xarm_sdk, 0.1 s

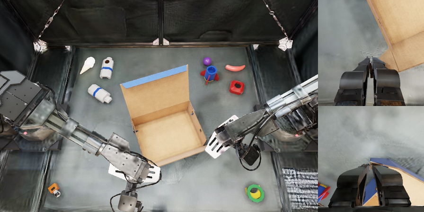R -57 -203 70, 21 -4 -98, -71 68 -18, 2. L -164 86 67, 15 17 -97, -13 -97 -19, 1. Camera -295 -15 828, 43 2 -90, 1 -100 -2
right.set_servo_cartesian([-57.3, -203.4, 69.7, -169.6, 6.5, -132.4])
right.set_gripper_position(34)
left.set_servo_cartesian([-164.1, 86.1, 67.0, -169.2, -7.1, -8.9])
left.set_gripper_position(18)

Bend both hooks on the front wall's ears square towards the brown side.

right.set_servo_cartesian([-62.9, -199.0, 71.5, -166.5, 5.0, -121.6])
right.set_gripper_position(0)
left.set_servo_cartesian([-168.0, 80.2, 68.9, -166.2, -4.8, -19.1])
left.set_gripper_position(0)
